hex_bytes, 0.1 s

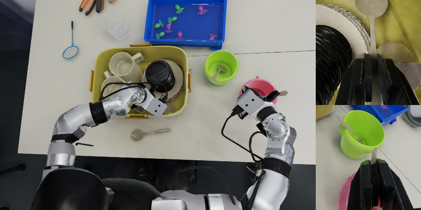R 139 711 158, -35 55 76, 67 -43 61, 7. L -169 783 153, 16 99 6, -59 14 -79, 9. Camera 874, -18 97 16, 98 18 0

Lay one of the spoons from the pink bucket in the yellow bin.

8097EC80F80D80B7F2FFF8037FF80B800800800FFF
